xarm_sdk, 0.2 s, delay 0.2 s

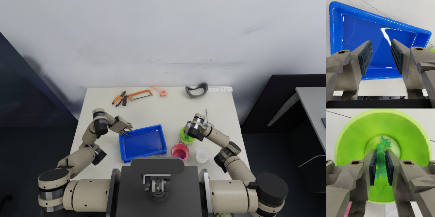R 426 -173 81, 15 9 -98, 27 -96 -4, 12. L 393 208 177, 11 -31 -95, 47 -82 32, 28. Camera -91 -26 1241, 52 2 -85, 1 -100 -2
right.set_servo_cartesian([426.3, -172.9, 81.2, -177.5, -9.9, 15.0])
right.set_gripper_position(137)
left.set_servo_cartesian([392.9, 207.9, 177.1, 161.2, 3.0, 28.6])
left.set_gripper_position(313)

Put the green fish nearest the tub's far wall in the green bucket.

right.set_servo_cartesian([430.3, -171.3, 57.1, -177.4, -9.9, 15.0])
right.set_gripper_position(0)
left.set_servo_cartesian([393.0, 208.0, 177.1, 161.2, 3.0, 28.5])
left.set_gripper_position(326)
